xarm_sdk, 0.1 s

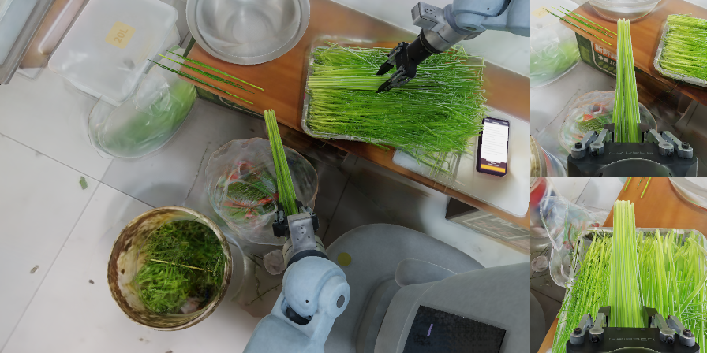R 244 -536 123, 32 25 -91, 38 -92 -12, 43. L 326 -150 161, 33 -50 -80, -81 -58 3, 31. Camera 311 8 1010, 10 -22 -97, -91 -42 0
right.set_servo_cartesian([243.7, -536.1, 123.2, -172.4, -23.0, 19.3])
right.set_gripper_position(356)
left.set_servo_cartesian([325.9, -149.5, 161.0, 177.8, -36.8, -53.0])
left.set_gripper_position(250)

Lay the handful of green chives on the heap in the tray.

right.set_servo_cartesian([233.9, -559.5, 117.9, -173.2, -22.4, 19.9])
right.set_gripper_position(266)
left.set_servo_cartesian([330.1, -168.1, 161.8, 179.8, -36.3, -57.9])
left.set_gripper_position(168)
